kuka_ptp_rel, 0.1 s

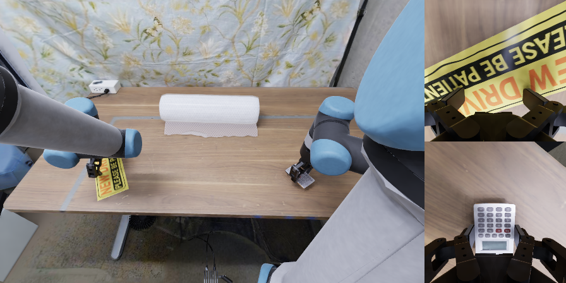R joints -203 -80 133 -142 -90 124, 430 -287 34, -1 0 -100, -55 84 1, 52. L joints -179 -67 123 -147 -79 89, 487 445 4, 2 20 -98, -100 -5 -3, 85. Camera 44 6 627, 67 2 -74, 2 -100 -2

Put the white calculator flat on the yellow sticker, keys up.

R: PTP_REL {A1 0.07, A2 -0.16, A3 -0.19, A4 0.35, A5 0.00, A6 0.07}
R: GRIP(30.0)
L: PTP_REL {A1 -1.33, A2 -0.30, A3 0.42, A4 0.15, A5 0.00, A6 -1.36}
